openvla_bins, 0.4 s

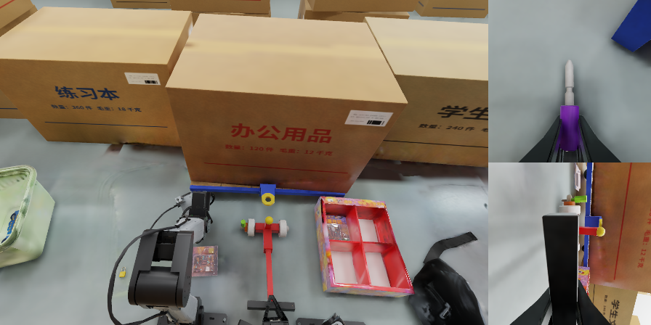R 76 390 681, -5 -62 78, 3 -78 -62, 16. L -191 213 910, -32 14 94, 84 -42 35, 15. Camera 863, 1 -62 -79

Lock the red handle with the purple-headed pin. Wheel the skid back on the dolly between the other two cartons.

128 128 128 128 128 128 0 142 121 100 135 150 168 0
